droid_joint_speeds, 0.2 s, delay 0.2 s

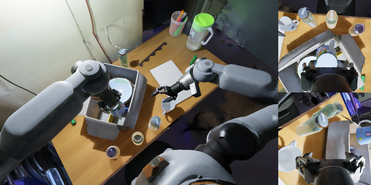R joints -158 15 105 128 -7 34 -39, 299 -238 205, 27 63 -73, 53 54 66, 102. L joints -48 -68 76 -99 -21 -10 77, 394 -32 297, 0 -9 -100, -9 99 -9, 68. Camera 147 11 963, 30 -25 -92, -63 -77 0

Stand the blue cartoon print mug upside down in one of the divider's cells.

[0.27, -0.11, -0.17, 0.11, 0.00, -0.41, -0.49, 0.00, 0.20, 0.01, 0.15, -0.13, 0.24, 0.10, -0.27, 0.74]
